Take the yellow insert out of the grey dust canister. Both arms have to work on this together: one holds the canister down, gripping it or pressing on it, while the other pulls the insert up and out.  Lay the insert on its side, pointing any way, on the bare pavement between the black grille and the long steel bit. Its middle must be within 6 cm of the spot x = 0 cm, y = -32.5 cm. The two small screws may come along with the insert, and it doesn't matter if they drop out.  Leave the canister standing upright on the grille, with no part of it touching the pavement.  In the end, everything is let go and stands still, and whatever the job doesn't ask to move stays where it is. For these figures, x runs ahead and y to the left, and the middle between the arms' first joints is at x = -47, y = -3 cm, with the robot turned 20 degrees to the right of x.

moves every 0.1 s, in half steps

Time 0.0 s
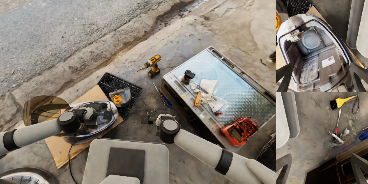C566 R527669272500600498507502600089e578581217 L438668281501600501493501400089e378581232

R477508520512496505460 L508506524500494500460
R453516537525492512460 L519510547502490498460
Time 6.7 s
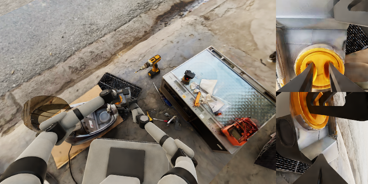C566 R472707324451546574503416554000e545643231 L453709322506600506531503405024e409622256

R500500500
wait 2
R500506500 L500500502500500500494
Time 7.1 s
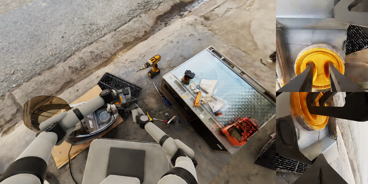C566 R472707324450546574503416554000e545643231 L453710322506600506531504405023e409622256

R500512500 L500500502500500500494
R500510498 L500500502500500500478
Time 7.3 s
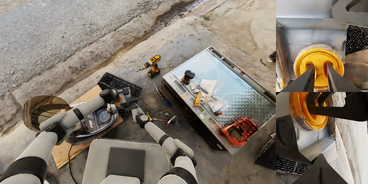C566 R472707325450545574504416553000e544643231 L453709322506600506531504405013e409622256

R502512494 L500500500500500500482
R502510494 L500500500500500500493
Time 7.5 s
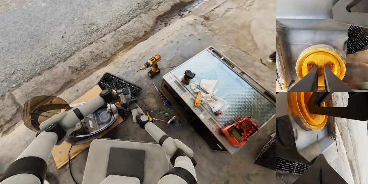C566 R472707325450545574504415553000e544643231 L453709322506600506531504405008e409622256

R502510494 L500500500500500500493
R502510494 L500500500500500500492
R502510494 L500490500
R502508494 L500478500
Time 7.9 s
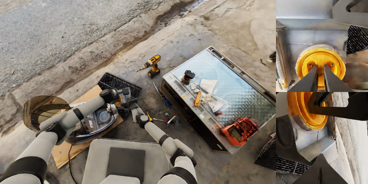C566 R472707325450545574504415553000e544643231 L453709322506600506531504405008e409621256

R502508496 L504458496
R502506496 L504440496
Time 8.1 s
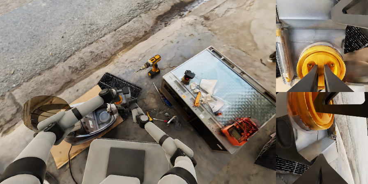C566 R472707325450545574504415553000e544643231 L454704322507600507532505405008e407620256

R502508496 L502432496
R500506496e497510490 L497440492
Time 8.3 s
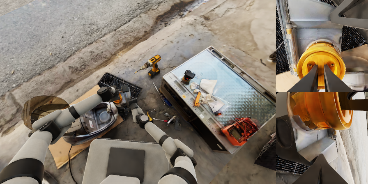C566 R472707325450545574504415553000e544644231 L454698323507599508531505405008e406616257

R500506496e497512488 L495450490
R500508494 L497470490
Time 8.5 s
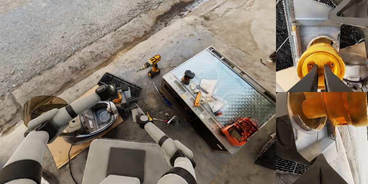C566 R472707325450544575504415553000e544645230 L454693323507599508531506405008e404614257

R500508494 L499476490
R498506494 L499478488
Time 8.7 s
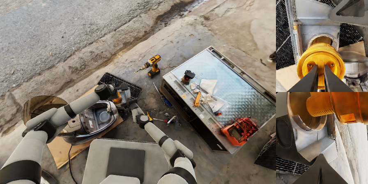C566 R472707325450544575504415553000e544645230 L454691323507599508531505405008e404612257

R498506494 L501476490
R500506496 L499478492
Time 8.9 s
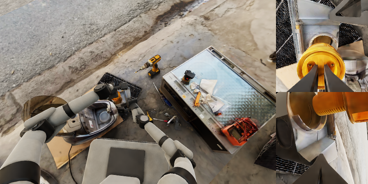C566 R472707325450544575504415553000e544645230 L454688323507599508531506405008e403611257

R500506496 L499484488
R500506494 L499490488
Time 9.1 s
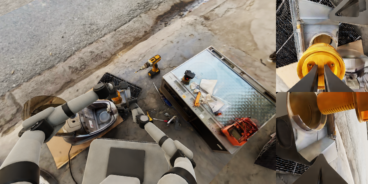C566 R472707325450544575504415553000e544645230 L454687323507599508531506405008e403610257

R500506494 L499492490
R500506496 L501490490
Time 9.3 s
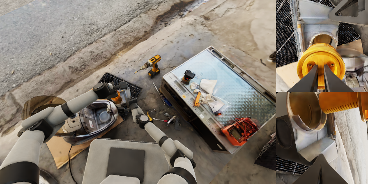C566 R472707325450544575504415553000e544645230 L454686323507599508532505405008e403609257

R500506496 L501490488
R500506494 L501490488
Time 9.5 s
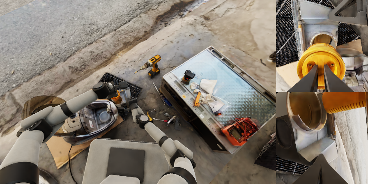C566 R472707325450544575504415553000e544645230 L454685323507599508531506405008e403609257

R500506494 L499494488
R500506496 L499498490
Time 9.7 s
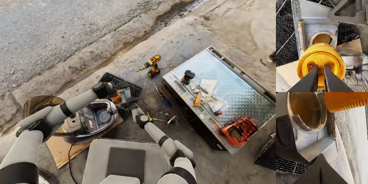C566 R472707325450544575504415553000e544645230 L454684323507599508531506405008e402608257

R500506496e497508490 L501500490
R500506496e497508490 L501502490
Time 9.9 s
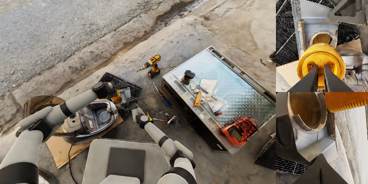C566 R472707325450544575504415553000e544645229 L454684323507599508531506405008e402608257

R498508494 L501502490
R500506496 L501502490
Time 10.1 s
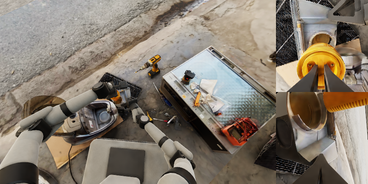C566 R472707325450544575504415553000e543646229 L454684322507600507531505405008e402608257

R500506494 L499500492
R500508494 L500500496
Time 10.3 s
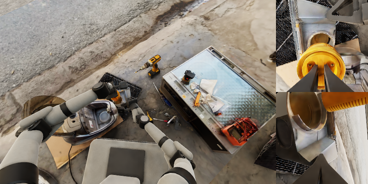C566 R472707325450544575504415553000e543646229 L454684322507600507531504405009e402608257

R500506496
R500506496
R498506494
R500506494
R500486496 L506498504508506499492
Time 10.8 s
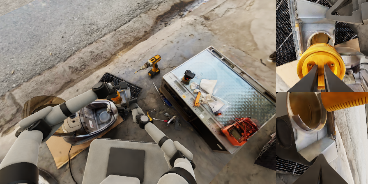C566 R472707325450545574504416554000e544645229 L454684321507600507531504405009e402608257

R498466496 L515498509518510501492
R527466488 L523498514524512502492
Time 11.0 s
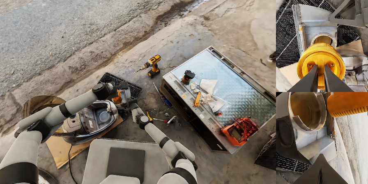C566 R472704324450546574503416554000e546645228 L456683323507599513527511404009e401609257

R555476482 L523502514524512502492
R579488480 L525500514524512500492
